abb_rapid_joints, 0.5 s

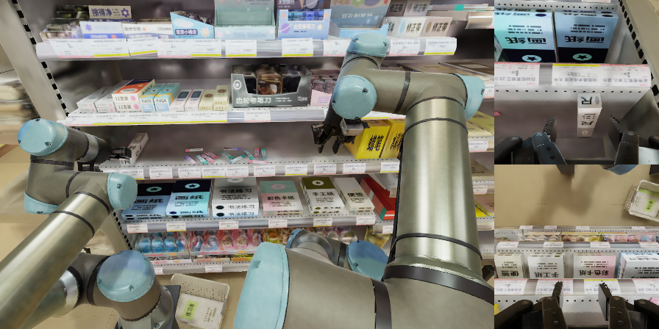R joints 63 -135 112 -83 -83 -25, 277 -256 955, 29 0 -96, 0 100 0, 42. L joints 82 -143 141 -139 -82 -6, 342 427 908, 77 4 -63, -4 100 1, 61. Camera -329 15 1316, 83 -3 -56, -4 -100 -1
T_ROB_R: MoveAbsJ [63.4,-135.3,112.3,-82.6,-82.8,-25.0], vmax, fine, tool0;
T_ROB_R: g_MoveTo 42.1;
T_ROB_L: MoveAbsJ [82.0,-142.9,141.3,-139.2,-82.1,-5.8], vmax, fine, tool0;
T_ROB_L: g_MoveTo 61.4;

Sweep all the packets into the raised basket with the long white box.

T_ROB_R: MoveAbsJ [69.6,-134.6,113.0,-84.3,-84.6,-19.0], vmax, fine, tool0;
T_ROB_R: g_MoveTo 41.7;
T_ROB_L: MoveAbsJ [86.6,-138.6,144.4,-150.0,-85.6,-2.9], vmax, fine, tool0;
T_ROB_L: g_MoveTo 61.6;
